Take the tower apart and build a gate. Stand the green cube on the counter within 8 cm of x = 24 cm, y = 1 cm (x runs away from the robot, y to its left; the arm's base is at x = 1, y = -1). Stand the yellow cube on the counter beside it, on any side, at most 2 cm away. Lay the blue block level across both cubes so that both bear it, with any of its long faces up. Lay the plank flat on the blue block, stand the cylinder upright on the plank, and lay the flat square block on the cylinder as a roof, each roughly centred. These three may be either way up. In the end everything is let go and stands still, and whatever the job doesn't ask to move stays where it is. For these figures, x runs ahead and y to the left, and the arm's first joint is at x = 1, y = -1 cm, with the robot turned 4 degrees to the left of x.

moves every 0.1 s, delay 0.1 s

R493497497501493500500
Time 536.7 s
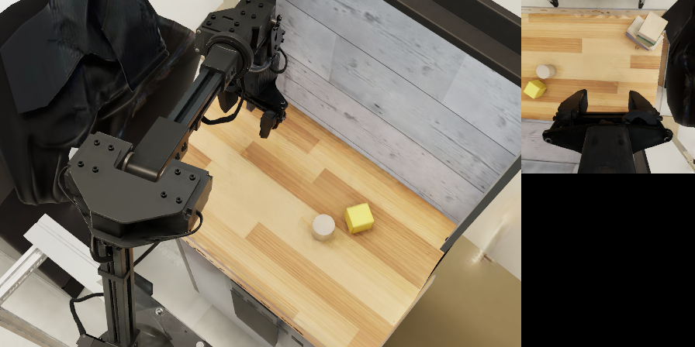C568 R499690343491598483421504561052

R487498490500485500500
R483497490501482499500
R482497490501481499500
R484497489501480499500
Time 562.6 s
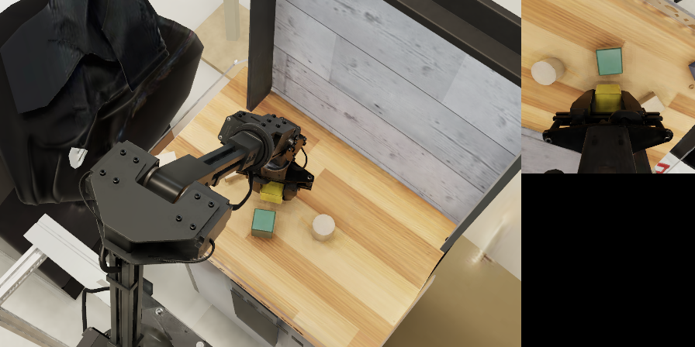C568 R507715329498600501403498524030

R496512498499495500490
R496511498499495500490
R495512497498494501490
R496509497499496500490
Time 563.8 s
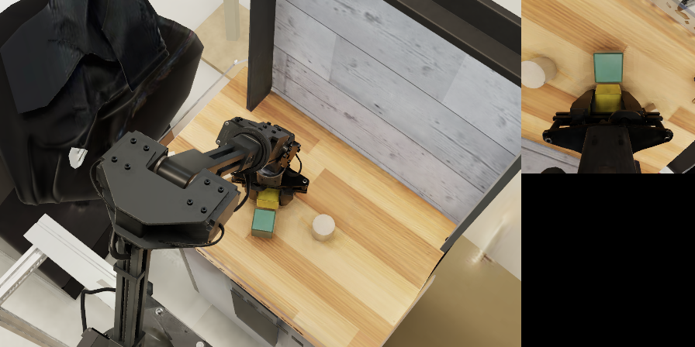C568 R506719329498600500402498517030

R499501499
R500501499500500501523
R500500499500499501523
R501486502500500500508
R504470506502500498493
R497468506501496499495
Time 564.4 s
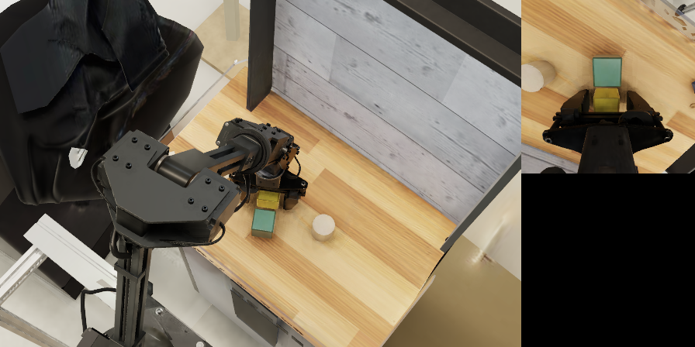C568 R505718328497600497401497516045

R492469508501493499500
R481474509500490499500
R473476511499488499500
R472479510499488499500
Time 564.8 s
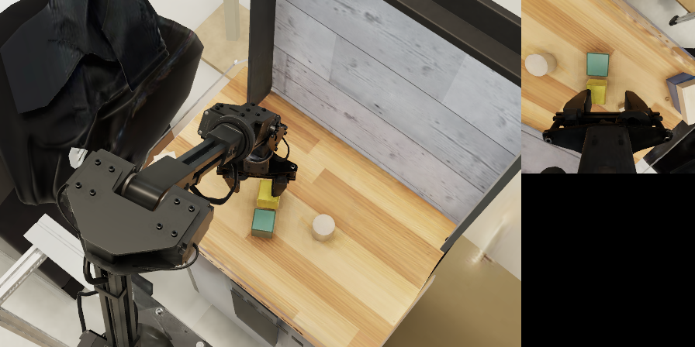C568 R500709329497600494400497507042

R470484510499488499500
R467485511499489499500
R469488510498489499500
R471493510499490499500
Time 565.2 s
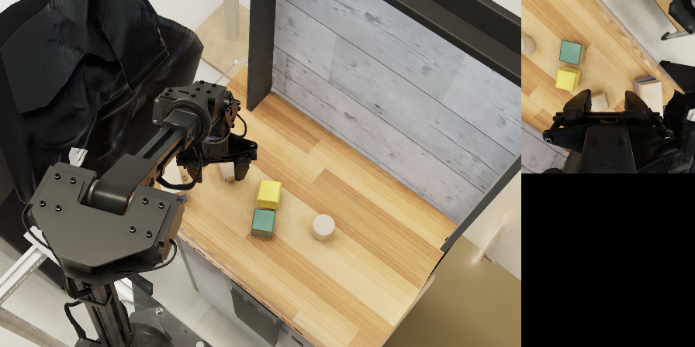C568 R488705332499599489400498491042

R473498508499491500500
R476500506498492500500
R481500506498494500500
R488499505499496500500
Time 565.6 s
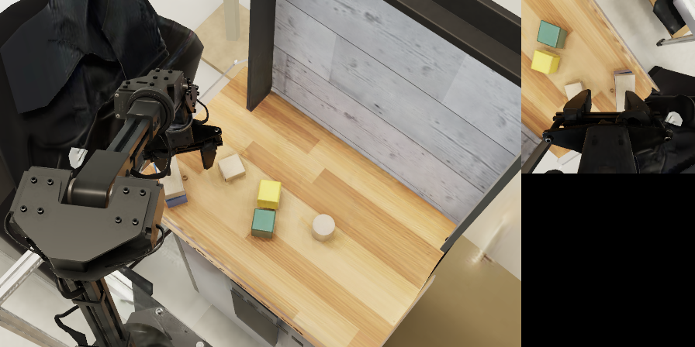C568 R477704336501599488402498478042

R491501504500497500500
R492502504500498500500
R493503504500498500500
R494502504500497499500
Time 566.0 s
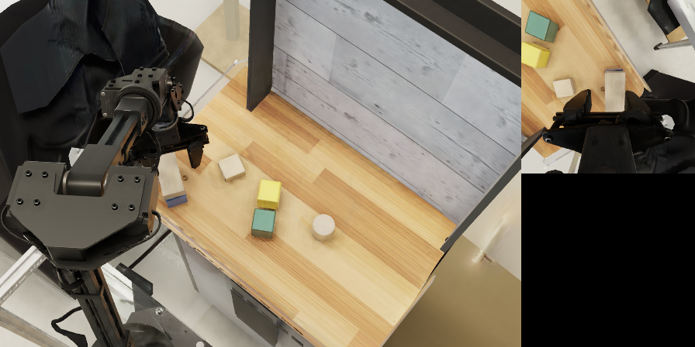C568 R474706336501599485403497475042

R494502505
R493502505501498500500
R494502505
R496500505
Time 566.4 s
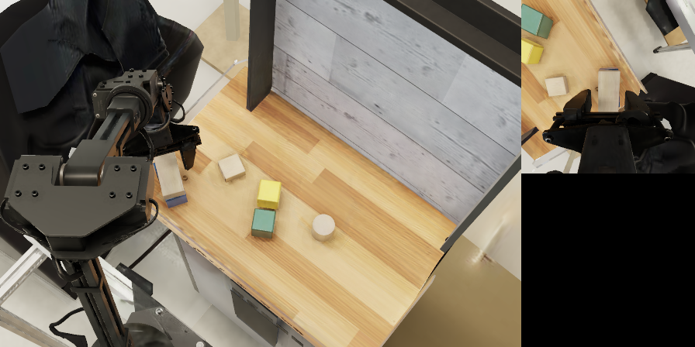C568 R472708336503599484404498471042

R498499504
R500497504
R500497505
R500497504
R500498503
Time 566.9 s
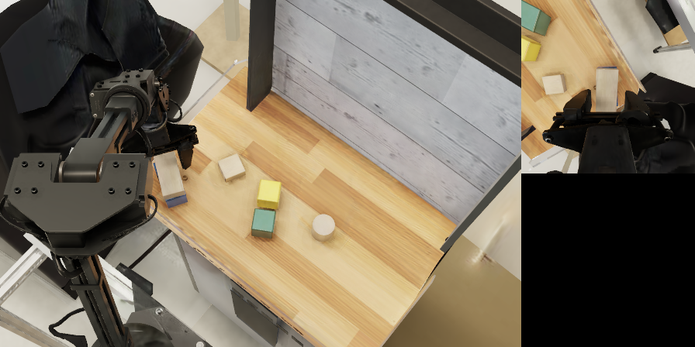C568 R472708337503599485404498471042

R500498502
R500498502
hold
hold
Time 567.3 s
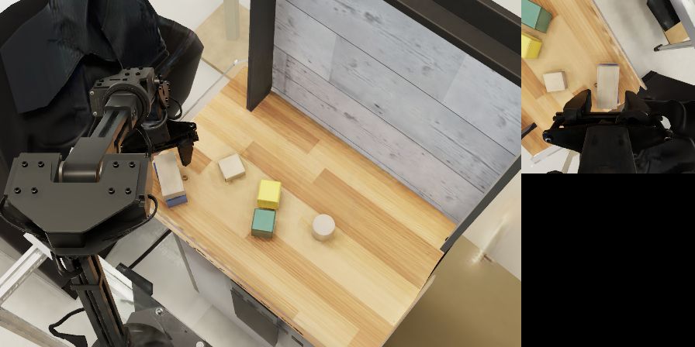C568 R472708337503599486404498471042

hold
R500510497499499500500
R500521494
R500526494
R500527493497500500500
